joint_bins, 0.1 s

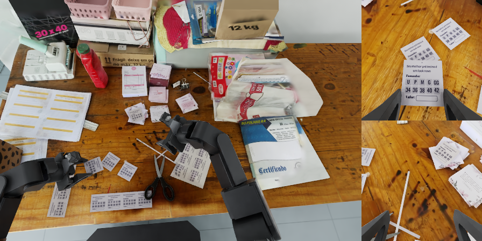R joints -23 24 20 -87 -41 43 61, 454 -120 86, 33 63 -70, 88 -48 -2, 75. L joints 8 -30 -13 95 38 -54 -55, 363 148 49, 26 -65 -71, -93 -36 -2, 49. Camera 148 -87 821, 44 -12 -89, -9 -99 8

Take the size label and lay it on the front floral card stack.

128 128 128 128 128 128 128 190 139 132 121 120 130 123 126 100
